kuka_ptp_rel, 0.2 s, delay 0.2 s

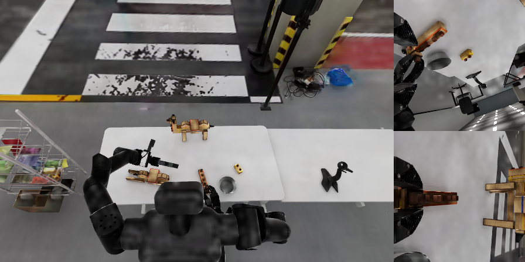R joints -10 -47 82 -94 -41 -25 -46, 316 -144 57, 85 20 -49, 23 -97 0, 31. L joints -75 35 -114 -60 105 27 -57, 428 50 188, -12 -94 -33, -42 -25 87, 58. Camera -94 -38 1429, 53 -4 -85, -4 -100 2

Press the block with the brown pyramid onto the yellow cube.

R: PTP_REL {A1 0.06, A2 0.36, A3 -0.02, A4 0.52, A5 0.01, A6 0.50, A7 -0.10}
R: GRIP(16.6)
L: GRIP(58.5)
